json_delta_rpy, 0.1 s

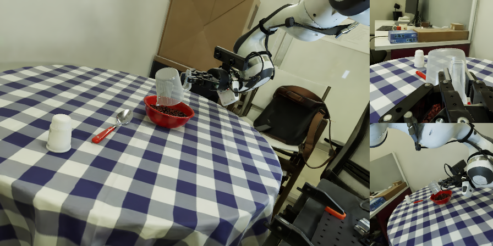R 629 -101 150, 17 99 -3, 99 -17 3, 21. Camera 187 495 306, 51 -77 -37, -73 -62 29

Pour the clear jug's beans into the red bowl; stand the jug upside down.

{"arm": {"grip": 0.00}}
